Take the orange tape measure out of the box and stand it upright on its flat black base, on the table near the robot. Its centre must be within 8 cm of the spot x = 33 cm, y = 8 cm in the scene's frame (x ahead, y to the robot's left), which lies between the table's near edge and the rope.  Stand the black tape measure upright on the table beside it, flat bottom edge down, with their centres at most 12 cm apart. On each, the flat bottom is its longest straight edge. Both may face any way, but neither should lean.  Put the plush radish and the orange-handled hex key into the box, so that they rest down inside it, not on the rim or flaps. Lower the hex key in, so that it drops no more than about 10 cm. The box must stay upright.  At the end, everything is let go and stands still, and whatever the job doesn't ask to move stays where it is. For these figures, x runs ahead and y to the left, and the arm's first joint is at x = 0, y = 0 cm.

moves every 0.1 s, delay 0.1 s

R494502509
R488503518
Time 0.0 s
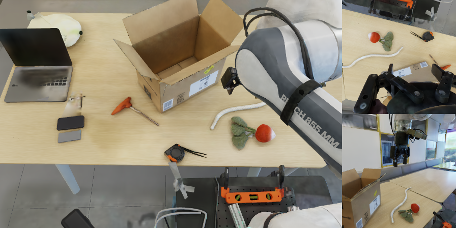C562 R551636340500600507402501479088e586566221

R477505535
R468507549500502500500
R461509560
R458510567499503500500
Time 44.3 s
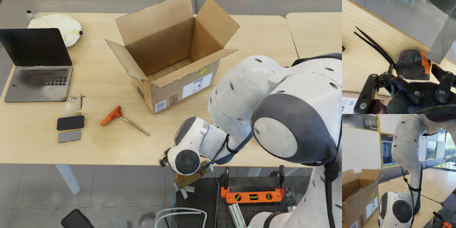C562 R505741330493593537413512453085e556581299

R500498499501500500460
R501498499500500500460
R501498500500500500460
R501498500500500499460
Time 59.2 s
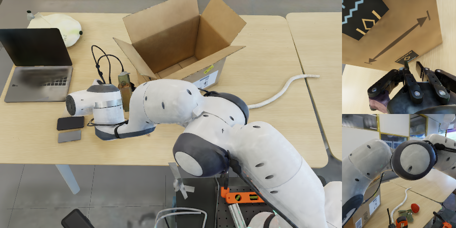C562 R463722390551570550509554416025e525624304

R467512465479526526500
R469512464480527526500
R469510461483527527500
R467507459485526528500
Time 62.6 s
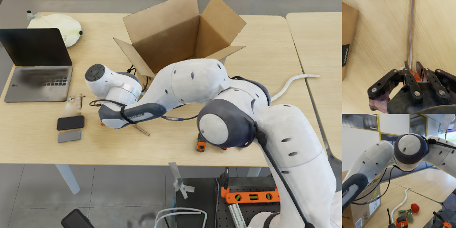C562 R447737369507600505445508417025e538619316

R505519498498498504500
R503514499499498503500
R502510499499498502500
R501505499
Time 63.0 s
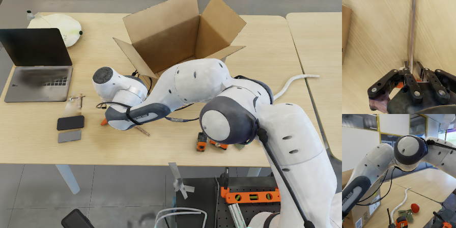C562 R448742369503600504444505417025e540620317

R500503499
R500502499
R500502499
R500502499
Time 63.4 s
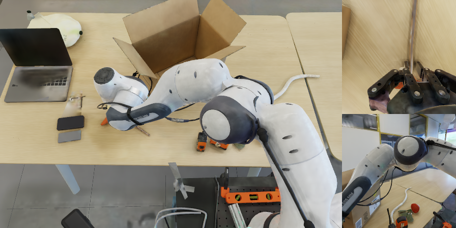C562 R448742369502600504445505417025e540620317

R500502500
R500502500500499500475
R500501501500499500475
R501501501500500500479
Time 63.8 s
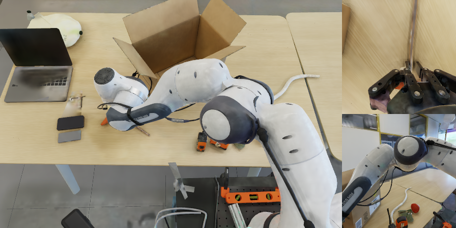C562 R448742369502600504446504416012e540620317

R501501501500500500488
R500501500500500500491
R500501500500500500491
R500501500500500500491
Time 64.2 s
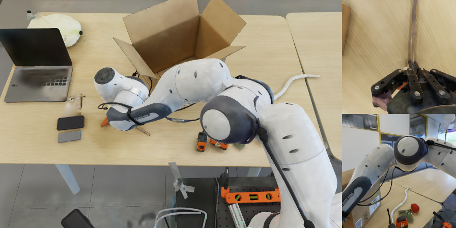C562 R448742369502600504446504416009e540620317

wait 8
R496490499501500498491
R492478498502500497491
R487463497503500496491
R484448497504501494491
R488434491505505494491
R493424483504509495491
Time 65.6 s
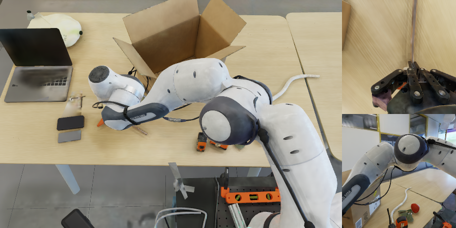C562 R444735367504600505447506415009e540617315

R504420470501515498491
R514419460499519500491
R524418455498522500491
R530417455498524500491
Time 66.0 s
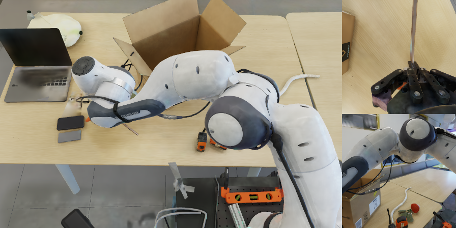C562 R440717361502600505438505422009e541606311

R532415460498526500491
R530413464498528500491
R527411471499530500491
R523410477499531500491
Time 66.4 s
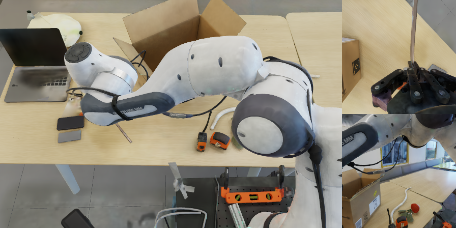C562 R444692350499600501419500441009e548588302

R519410481500532499491
R516410484500532499491
R517410488499534500491
R516410493499535501491
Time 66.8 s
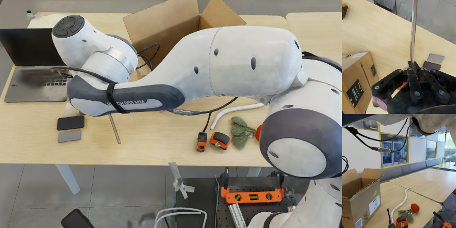C562 R447671347499600502406500465009e553578293

R526417507499536501491
R535425519499537501491
R546444532499534502491
R553460540498531502491
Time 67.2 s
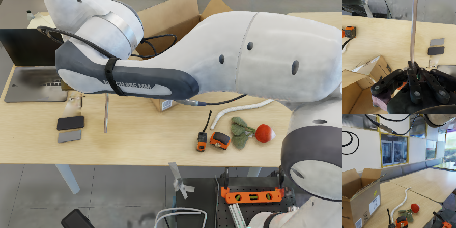C562 R454649352499600503400499498009e558573287

R557475544498528502491
R558484544498526502491
R557488543498524502491
R556489541499523502491
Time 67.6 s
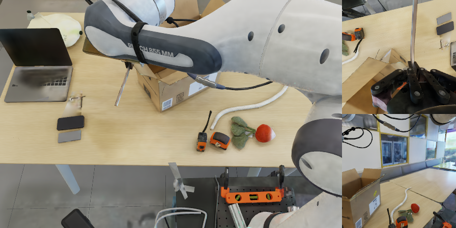C562 R472644369499600504403498524009e563571286

R554488540500523502491
R553488540500523503491
R551487541500523503491
R549486543500523504491
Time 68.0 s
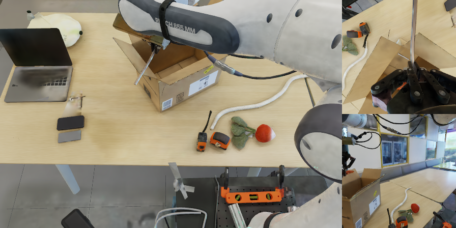C562 R493645387500600504412498547009e568571289

R547485546501523504491
R544485548501523505491
R542488551501522505491
R541490553500522505491
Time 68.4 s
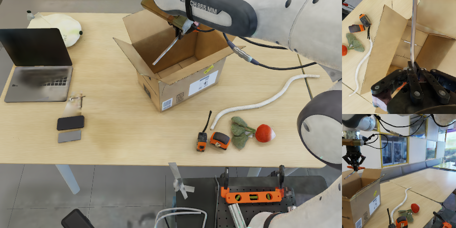C562 R512644402501600506424497565009e571572293

R537500555500523505491
R533508555500523505491
R516527546499519505491
R500542538500516504491
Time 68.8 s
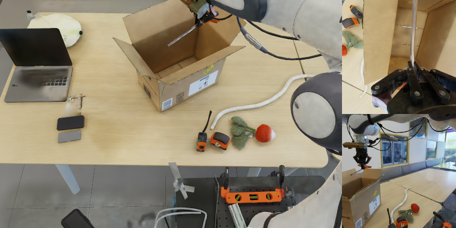C562 R526647416501600507437495577009e573576300

R487544526500512504491
R482538518500509503491
R484518511501506502491
R488499507502505501491
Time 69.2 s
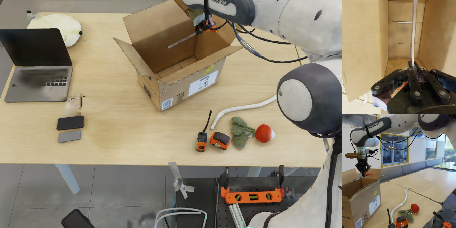C562 R526666424498600505445495584009e572583308

R491487505502504500491
R493482503502503500491
R493483502502503500491
R494486501501503500491
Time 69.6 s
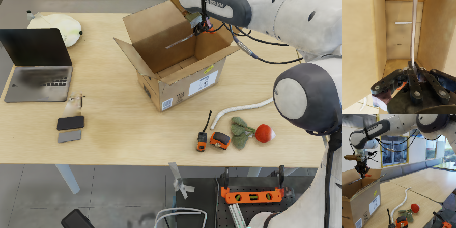C562 R525665425498600507447493584009e571585310

R495489499
R498492497
R500495496
R501498496
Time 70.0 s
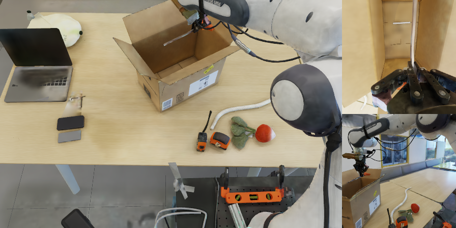C562 R523663426498600508448492585009e571585309

R501499497
R500500497
R499500498
R499500498
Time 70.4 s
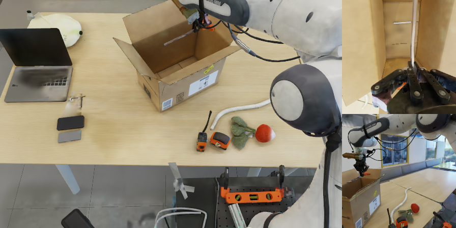C562 R524663425498600507449493586009e570585309

hold
hold
hold
hold
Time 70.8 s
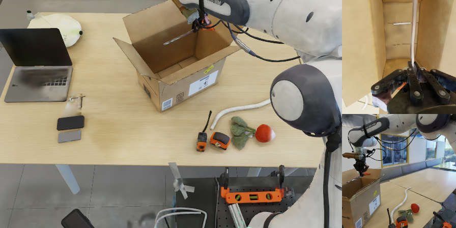C562 R524663425498600507449493586009e570585310

R500513499499500499491
R500525499497500498491
R499547499495501496491
R498565501493502495491
R496579504492503494491
R496585506492503493491
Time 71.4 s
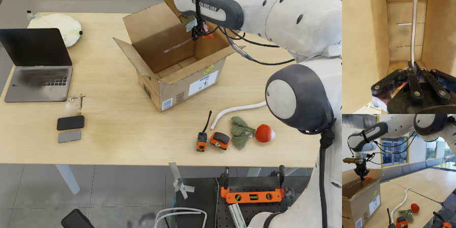C562 R524674423501600500449500586009e569588312

R496585510493501493491
R497584512494500492491
R499583513495499493491
R500582513496498493491
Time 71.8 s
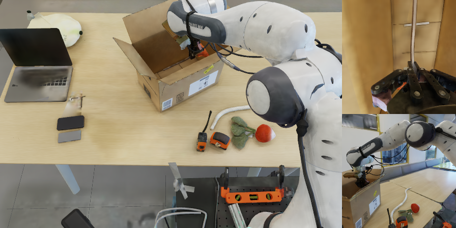C562 R523702421507599489450512586009e564602321

R501579513497497494491
R501577513498496495491
R500565513499496496491
R500554514500496497491
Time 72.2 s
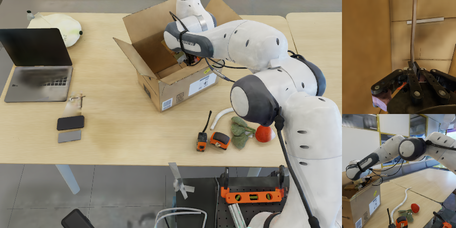C562 R524722420511598485450519585009e561615326

R500543515501496498491
R500535514501496499491
R500524513502496499491
R501515511502497499491
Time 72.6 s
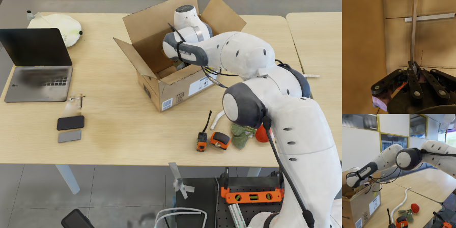C562 R523734422512598483449520584009e559625328

R501509510502497499491
R502506509502497499491
R502506508502497499491
R503507507501497499491
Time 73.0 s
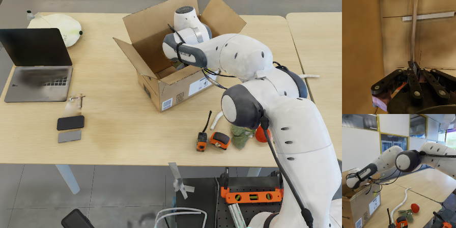C562 R523735422511598484449520584009e559628329

R502508505501498499525
R501507504501498499525
R500504502500499500524
R499501501500500500515
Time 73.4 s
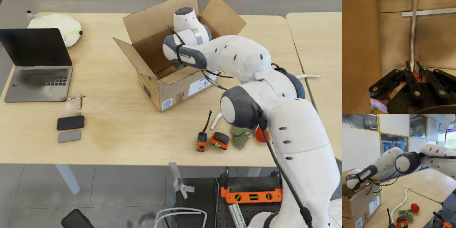C562 R524737424513598485447520583024e559630329

R499500500500500500505
hold
R500499498
R500500497
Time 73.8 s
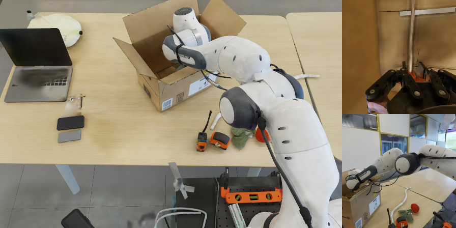C562 R523737424513598485447519583034e559630329

R500500498
R500500498
R500500498
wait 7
R501489499
R501478499
R501465498499501500500
R501454497
R501440496501502501500
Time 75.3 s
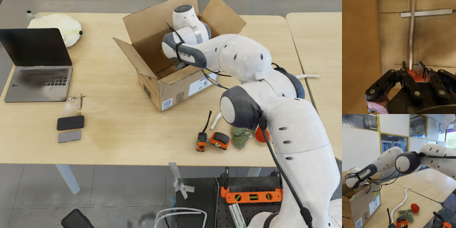C562 R523731425514598485447520583034e559627328

R501430495503502503500
R502422493504503504500
R503417490505504505500
R503416488505504506500
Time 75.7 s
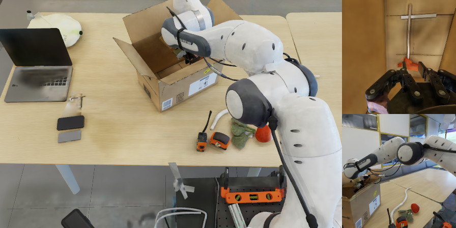C562 R523710427512599491447514583034e561614325

R503418486505504507500
R503420485505503507500
R504421484505503507500
R504422484505502507500
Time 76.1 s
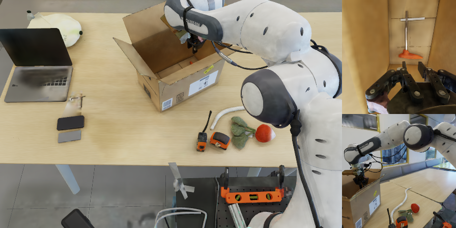C562 R524684426508600497448506585034e564598318

R505422484505502507500
R507423481504500507500
R510423479504498507500
R521433468501491507505
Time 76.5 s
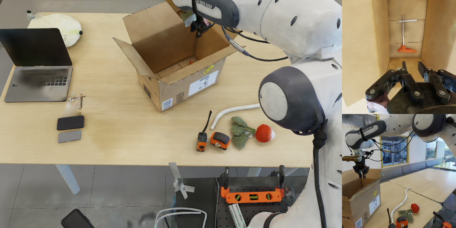C562 R525661423504600504448499585034e568585309

R532442459499485508505
R545462448495478507509
R553478441494474506505
R556492436492472506510
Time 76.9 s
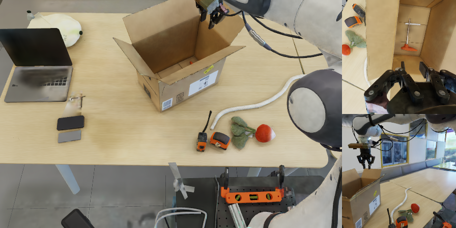C562 R534646415499600502435498576042e574575299

R556499434492471506506
R555501433492470506510
R554500434493470506505
R554498435494470506511
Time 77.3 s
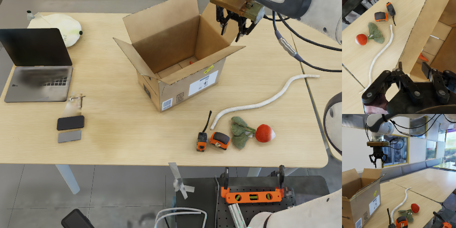C562 R552646397497600492416502554053e580567285

R553497437494471506506
R553497438494471506511
R552497439494471507506
R552497440494470507510
